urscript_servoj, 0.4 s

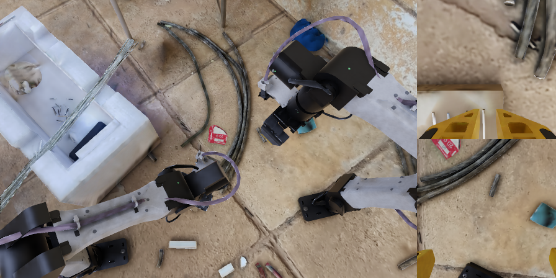R joints 32 78 79 -82 0 0, 210 -223 211, 14 9 -99, 53 -85 0, 94. L joints -74 101 64 -41 -6 -35, 117 21 51, 17 -16 -97, -62 -79 2, 12. Camera -3 -1 796, 33 -4 -94, -21 -98 -3
servoj([0.5512, 1.3623, 1.3809, -1.4316, 0.0003, -0.0019]) # right
rq_move(1) # right
servoj([-1.2898, 1.7622, 1.1199, -0.7200, -0.1111, -0.6140]) # left
rq_move(223) # left

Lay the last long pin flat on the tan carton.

servoj([-1.1461, 1.5676, 1.2745, -1.0295, -0.1025, -0.7168]) # left
rq_move(225) # left
